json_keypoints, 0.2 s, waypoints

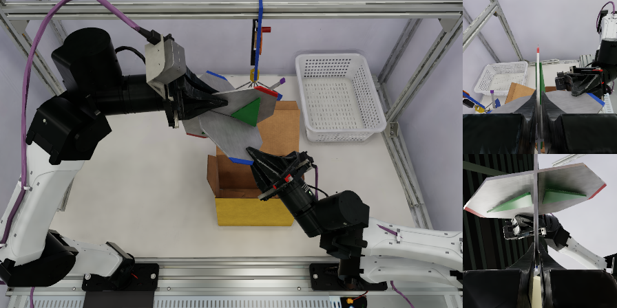R 139 -31 448, 70 59 39, -12 64 -76, 3. L 189 21 540, 14 -99 -4, -97 -13 -20, 3. Camera -167 1 954, 51 1 -86, 0 -100 -1
{"right": {"points": [54.9, -102.6, 400.8, 140.5, -38.8, 456.8, 137.8, -24.0, 439.3]}, "left": {"points": [171.4, 139.5, 544.7, 177.3, 19.3, 537.7, 199.9, 22.4, 542.2]}}

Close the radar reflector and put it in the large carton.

{"right": {"points": [55.1, -105.4, 407.8, 138.5, -36.0, 459.9, 135.2, -23.4, 444.7]}, "left": {"points": [176.0, 142.8, 550.1, 169.2, 23.1, 538.4, 187.9, 23.0, 545.5]}}
